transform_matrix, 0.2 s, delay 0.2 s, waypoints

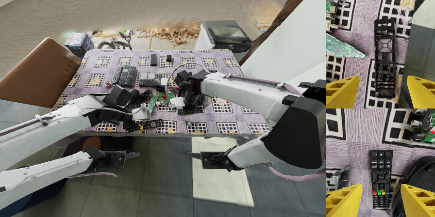R 276 -133 61, 2 -2 -100, 99 10 2, 52. L 190 121 84, 6 -42 -90, -99 -16 1, 66. Camera 47 -4 555, 42 1 -91, 0 -100 -1
right matrix: -0.101 0.995 0.022 0.276 0.995 0.101 -0.021 -0.133 -0.023 0.020 -1.000 0.061; gripper: 0.052
left matrix: 0.146 -0.987 0.063 0.190 -0.893 -0.158 -0.422 0.121 0.426 0.005 -0.905 0.084; gripper: 0.066

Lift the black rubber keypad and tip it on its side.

right matrix: -0.104 0.995 -0.002 0.278 0.995 0.104 -0.004 -0.132 -0.004 -0.002 -1.000 0.059; gripper: 0.053
left matrix: 0.149 -0.987 0.061 0.190 -0.893 -0.161 -0.421 0.121 0.425 0.008 -0.905 0.083; gripper: 0.065
